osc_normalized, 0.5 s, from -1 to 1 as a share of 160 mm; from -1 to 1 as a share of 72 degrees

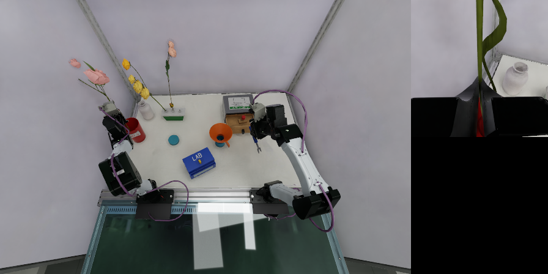R 271 -212 237, 60 36 -71, -51 86 0, 16. L 402 514 246, 90 43 0, 43 -90 -3, 3. Camera -170 0 962, 50 3 -87, 0 -100 -3

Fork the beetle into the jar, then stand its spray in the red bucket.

[0.000, 0.000, 0.000, 0.000, 0.000, 0.000, 1.00, -0.045, -0.043, -0.345, -0.002, 0.004, 0.000, 1.00]
